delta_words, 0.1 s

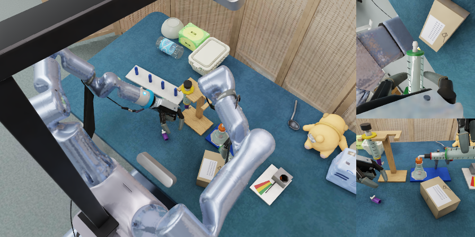R 164 991 438, -54 73 -43, 79 61 6, 29, tips 3 73 131, 5 125 138, -7 87 84, -25 86 81, -44 91 80. L -13 1090 595, 29 47 -83, 73 44 51, 45, tips -1 61 137, 1 128 145, 11 83 87, 29 84 82, 48 90 80. Camera 1196, 0 86 51, 100 0 0

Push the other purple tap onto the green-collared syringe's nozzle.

R right 0 tipaway 0 close 29t500500500i500500500r500500500l500500500 L left 13 down 8 away 13 tipaway 9 cw 4 open 8t500500500i500499500r500500500l500500500
